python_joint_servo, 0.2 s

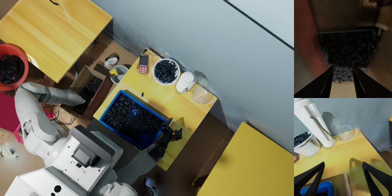R joints 29 10 -9 134 -13 -38 0, 437 -257 606, 92 -4 -38, -16 -94 -30, 89. L joints 16 56 -88 -73 -82 -7 20, 229 414 106, 13 3 -99, -12 99 2, 42. Camera 290 -124 1962, 13 8 -99, 59 -81 1
right.servo_j([0.503, 0.178, -0.152, 2.334, -0.228, -0.655, -0.005])
right.gripper.move(0.089)
left.servo_j([0.285, 0.971, -1.544, -1.272, -1.422, -0.128, 0.355])
left.gripper.move(0.042)

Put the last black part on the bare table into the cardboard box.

right.servo_j([0.498, 0.180, -0.146, 2.333, -0.224, -0.658, -0.010])
left.servo_j([0.305, 1.100, -1.525, -1.475, -1.395, -0.149, 0.436])
left.gripper.move(0.043)
